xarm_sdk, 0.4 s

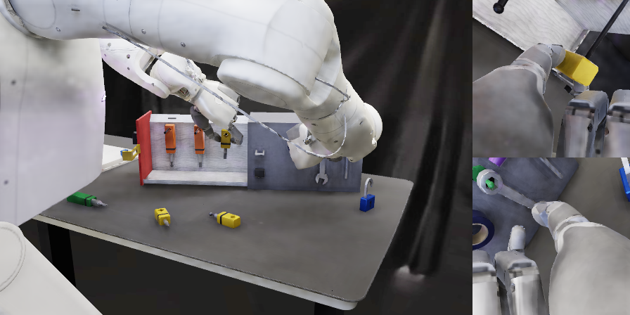R 490 -408 114, 96 -2 -30, 1 -100 9, 20, tips -42 -85 195, -38 -109 193, -23 -77 97, -3 -80 91, 15 -86 82. L 492 -161 121, 63 21 -75, 31 -95 0, 22, tips -41 83 196, -41 114 196, -20 77 100, 0 78 93, 19 82 85. Camera -416 -695 397, 84 46 -29, 48 -87 0
right.set_servo_cartesian([490.0, -407.9, 113.7, 162.6, -71.9, 17.0])
right.set_gripper_position(179)
right.move_thumb(-41.8, -85.3, 194.6)
right.move_index(-38.4, -109.3, 192.8)
right.move_middle(-23.0, -77.4, 97.4)
right.move_ring(-2.8, -79.7, 90.9)
right.move_little(15.0, -86.4, 81.6)
left.set_servo_cartesian([491.6, -161.4, 121.1, -179.7, -41.7, 17.9])
left.set_gripper_position(193)
left.move_thumb(-41.1, 83.5, 195.9)
left.move_index(-40.5, 113.5, 196.2)
left.move_middle(-20.3, 76.6, 99.8)
left.move_ring(0.1, 78.4, 93.4)
left.move_little(19.3, 82.4, 85.1)

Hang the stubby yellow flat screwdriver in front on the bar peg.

right.set_servo_cartesian([490.0, -407.7, 113.6, 162.5, -72.0, 17.1])
right.set_gripper_position(201)
right.move_thumb(-41.5, -85.9, 194.3)
right.move_index(-38.1, -108.4, 192.5)
right.move_middle(-22.9, -77.3, 97.5)
right.move_little(14.9, -86.5, 81.5)
left.set_servo_cartesian([473.2, -169.8, 121.5, -179.9, -41.8, 18.0])
left.set_gripper_position(0)
